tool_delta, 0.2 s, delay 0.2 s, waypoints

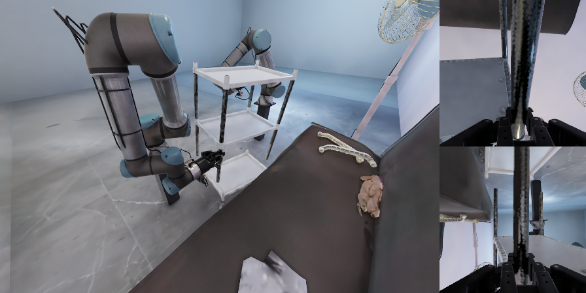R 6 505 630, 68 2 73, -73 -5 68, 23. L 232 215 1084, 57 -52 -64, 76 4 65, 23. Camera 662, 0 59 81, 100 0 0

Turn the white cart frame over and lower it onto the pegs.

R528496498504498494477 L527499487505494501477
